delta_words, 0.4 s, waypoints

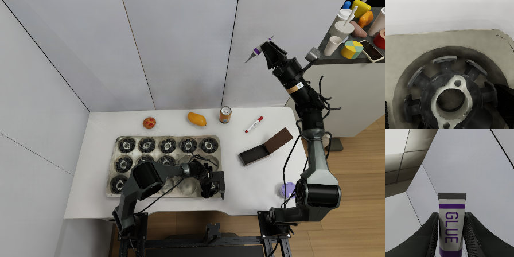R 207 429 521, -62 -50 61, 41 45 79, 24. L 58 1055 287, 27 96 0, -1 0 -100, 93. Camera 1082, -2 87 50, 100 3 0

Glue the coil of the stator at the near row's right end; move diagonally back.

R right 1 down 1 away 1 tipaway 0 close 13 L right 2 down 2 tipaway 0 close 3
